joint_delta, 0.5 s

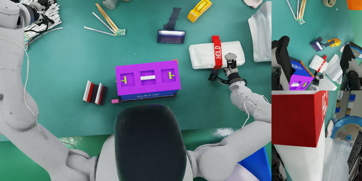R joints -170 26 108 -75 -62 46 -10, 490 -520 75, 94 8 -34, 34 2 94, 97. L joints 127 62 -104 -52 -115 29 -48, 641 337 435, 53 -31 -79, 65 -45 62, 70. Camera 147 17 1279, 16 -1 -99, -6 -100 0

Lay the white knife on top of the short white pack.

R527485477480480492513509 L500500500500500500500501
